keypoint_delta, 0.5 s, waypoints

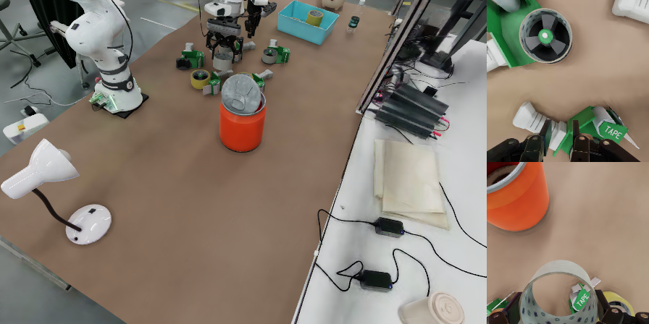R -43 642 977, -10 97 -20, -99 -8 12, 81. L 89 739 1374, -4 100 -4, -50 -5 -86, 29. Camera 863, 5 81 58, 100 -6 0

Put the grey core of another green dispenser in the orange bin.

R621460377459486455514498492 L655491601511504514510499504
